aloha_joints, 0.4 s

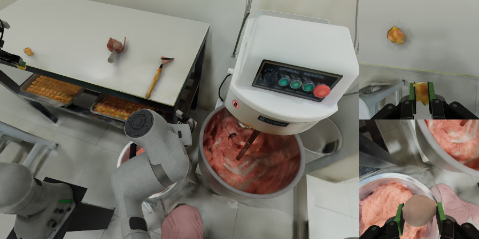R joints -45 -56 102 -115 43 120 64, 287 30 712, 26 -17 -95, -43 -90 4, 50. L joints 15 -23 18 -151 3 157 31, 443 744 866, 47 18 -86, 5 -98 -18, 21. Camera 40 -43 1353, 51 12 -85, 24 -97 0
[0.263, -0.406, 0.315, -2.628, 0.058, 2.746, 0.547, 0.24, -0.784, -0.971, 1.775, -2.003, 0.757, 2.088, 1.114, 0.57]

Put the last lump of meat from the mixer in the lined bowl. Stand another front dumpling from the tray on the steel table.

[0.163, -0.323, 0.367, -2.390, -0.045, 2.515, 0.582, 0.24, -0.949, -1.046, 1.887, -1.784, 0.758, 2.006, 1.201, 0.57]
